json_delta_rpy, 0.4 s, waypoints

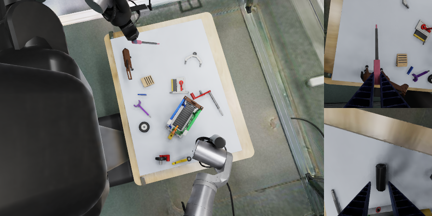R 400 -101 35, 17 5 -98, -95 -27 -18, 37. L 203 409 156, 24 -14 -96, 28 -94 21, 13. Camera 211 -50 995, 4 16 -99, 97 -24 0

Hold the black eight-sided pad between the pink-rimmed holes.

{"right": {"position": {"x": -0.6, "y": -0.1, "z": -18.4}, "rotation": {"roll": 0.1, "pitch": 0.3, "yaw": -0.2}, "grip": 0.37}, "left": {"position": {"x": -0.1, "y": 0.0, "z": 0.0}, "grip": 0.00}}
